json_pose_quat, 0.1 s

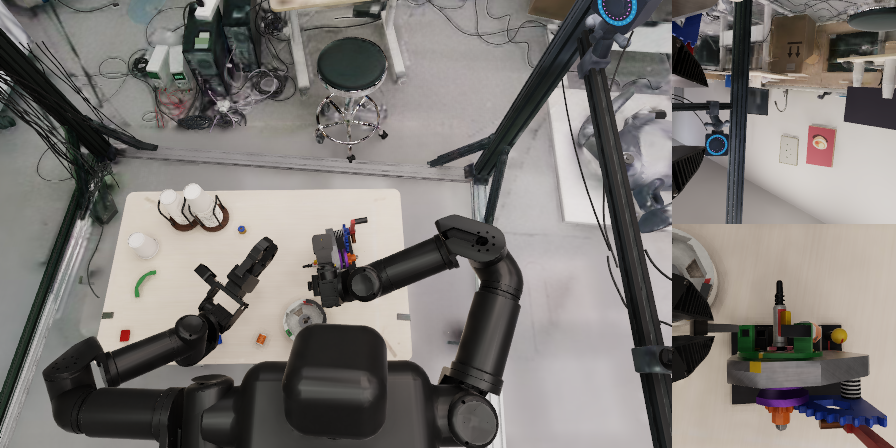R 324 32 168, 26 9 -96, 16 -99 -5, 12. L 412 180 250, 80 -59 10, -5 11 99, 46. Camera 48 -5 1288, 38 0 -93, 0 -100 -1
{"right": {"position": [0.324, 0.032, 0.168], "rotation": [0.036, -0.987, -0.078, -0.137], "gripper": 0.012}, "left": {"position": [0.412, 0.180, 0.250], "rotation": [0.673, 0.588, 0.320, 0.315], "gripper": 0.046}}

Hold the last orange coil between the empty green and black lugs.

{"right": {"position": [0.326, 0.032, 0.163], "rotation": [0.016, -0.987, -0.085, -0.132], "gripper": 0.000}, "left": {"position": [0.412, 0.180, 0.251], "gripper": 0.047}}
